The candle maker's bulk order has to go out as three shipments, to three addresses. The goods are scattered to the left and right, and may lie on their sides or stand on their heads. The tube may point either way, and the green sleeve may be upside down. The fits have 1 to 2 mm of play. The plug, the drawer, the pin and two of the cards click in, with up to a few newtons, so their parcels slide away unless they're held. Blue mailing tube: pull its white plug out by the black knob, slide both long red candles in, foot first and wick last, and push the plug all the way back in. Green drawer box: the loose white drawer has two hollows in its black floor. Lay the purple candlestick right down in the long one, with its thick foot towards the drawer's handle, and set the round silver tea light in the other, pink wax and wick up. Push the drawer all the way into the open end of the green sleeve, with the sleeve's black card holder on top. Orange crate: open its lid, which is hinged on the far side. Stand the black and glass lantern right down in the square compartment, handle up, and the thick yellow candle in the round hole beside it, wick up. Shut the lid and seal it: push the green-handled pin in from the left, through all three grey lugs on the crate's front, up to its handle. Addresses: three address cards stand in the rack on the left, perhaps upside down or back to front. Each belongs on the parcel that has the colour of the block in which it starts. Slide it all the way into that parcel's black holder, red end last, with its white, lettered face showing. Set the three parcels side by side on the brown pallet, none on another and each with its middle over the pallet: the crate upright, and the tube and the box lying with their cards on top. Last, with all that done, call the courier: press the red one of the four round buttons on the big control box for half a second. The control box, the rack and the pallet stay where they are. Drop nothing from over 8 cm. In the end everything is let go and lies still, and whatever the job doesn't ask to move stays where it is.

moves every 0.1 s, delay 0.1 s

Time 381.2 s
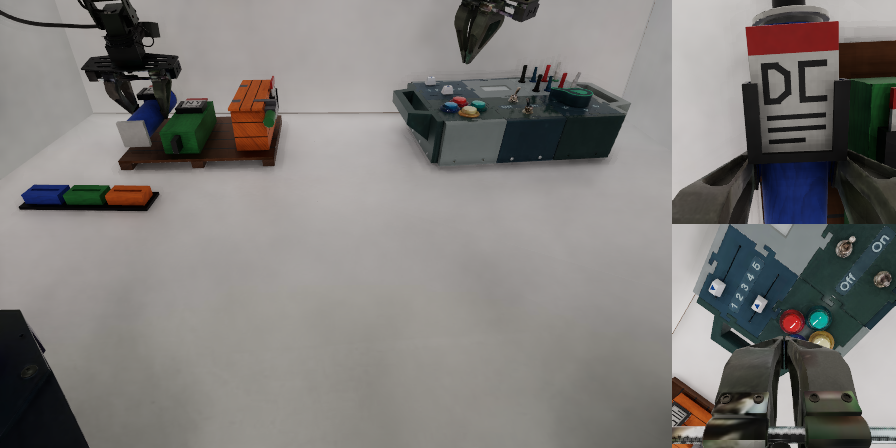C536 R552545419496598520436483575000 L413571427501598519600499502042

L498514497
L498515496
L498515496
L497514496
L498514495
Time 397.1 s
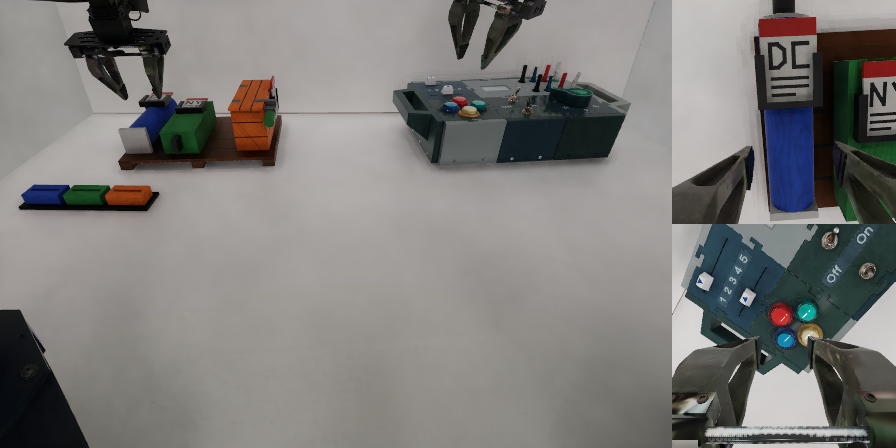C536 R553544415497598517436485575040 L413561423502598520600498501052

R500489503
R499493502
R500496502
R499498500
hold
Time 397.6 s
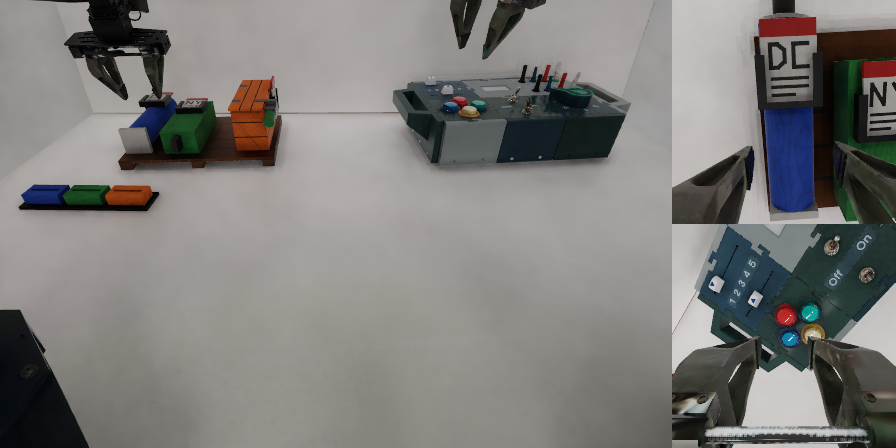C536 R553541416497598520436483575040 L413561423502598520600498501052

hold
hold
R498501500
hold
R498502499
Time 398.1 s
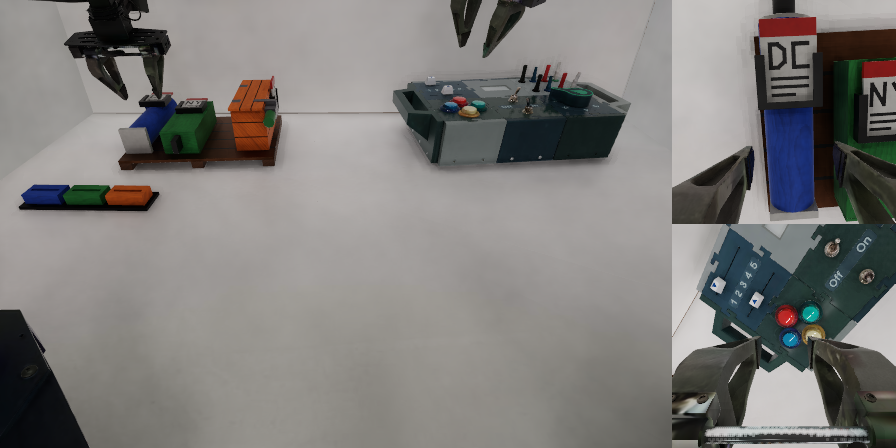C536 R553540416497598521436482575040 L413561423502598520600498501052

hold
hold
hold
hold
hold
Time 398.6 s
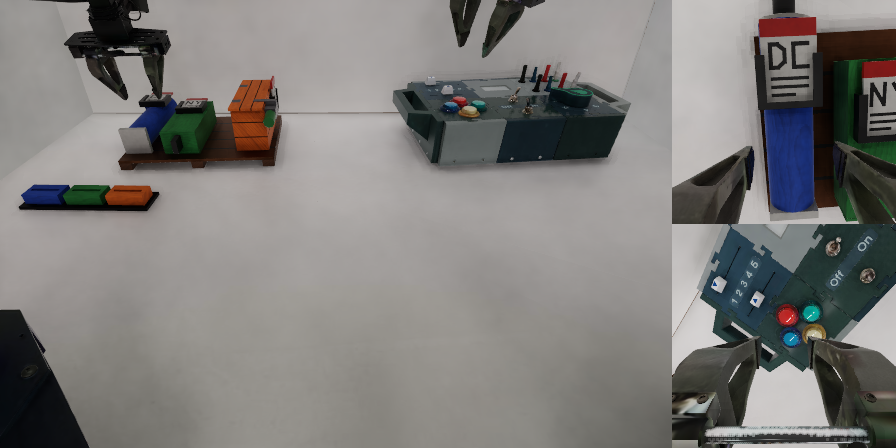C536 R553540416497598521436482575040 L413561423502598520600498501052

hold
hold
hold
hold
hold
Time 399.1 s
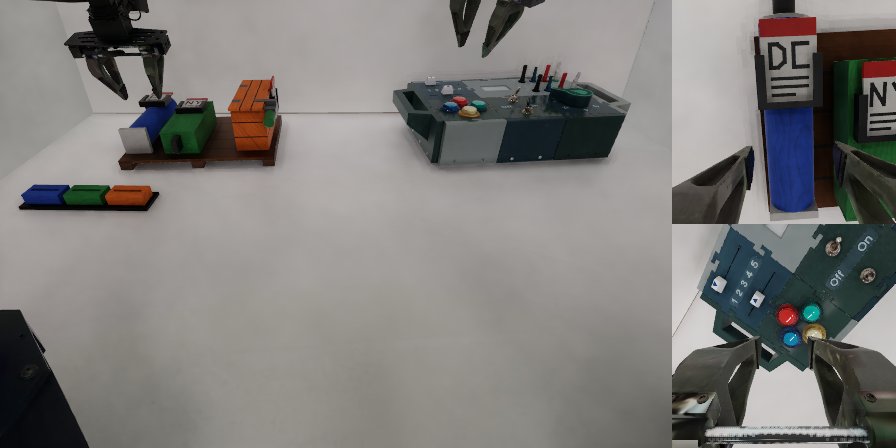C536 R553540416497598521436482575040 L413561423502598520600498501052

hold
hold
hold
R501502499
R500502500
done
